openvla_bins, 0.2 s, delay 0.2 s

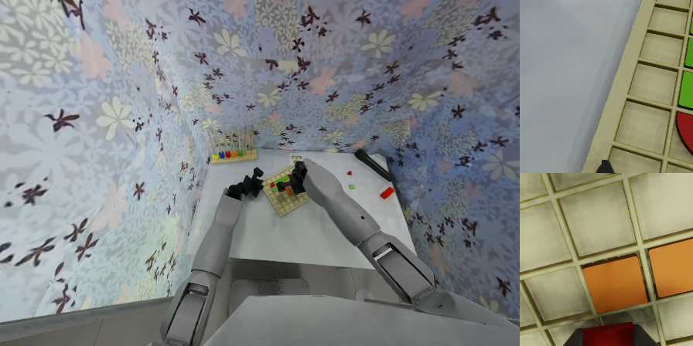R 182 92 886, 0 54 84, -23 -82 52, 23. L 9 46 922, 58 -22 78, 71 60 -37, 0. Base. Camera 824, 0 -53 -85

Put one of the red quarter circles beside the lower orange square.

129 127 129 128 128 127 47 128 128 128 128 128 128 0 128 128 128
